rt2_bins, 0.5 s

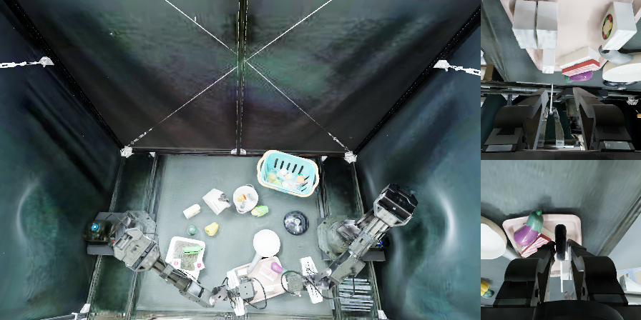R -181 -244 111, -6 39 -92, -98 -19 -1, 10. L -204 -73 98, 21 -75 -62, 96 27 -1, 30. Camera -206 -1 1244, 44 -1 -90, 2 -100 2

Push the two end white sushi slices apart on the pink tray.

0 138 98 125 108 165 165 255 135 157 153 128 128 128 130
